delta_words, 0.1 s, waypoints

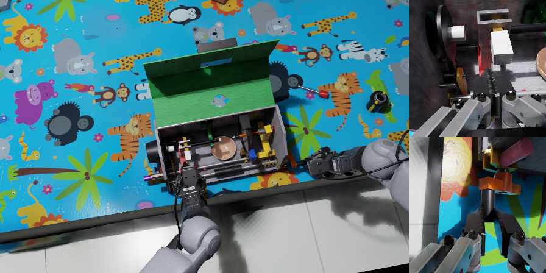R 305 1322 416, -44 86 27, -19 -38 90, 14. L -58 1272 395, -16 60 78, 98 0 20, 0. Camera 1605, 0 93 36, 100 0 0

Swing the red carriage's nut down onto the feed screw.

R left 3 up 14 away 13 tipaway 0 close 6 L right 0 tipaway 0
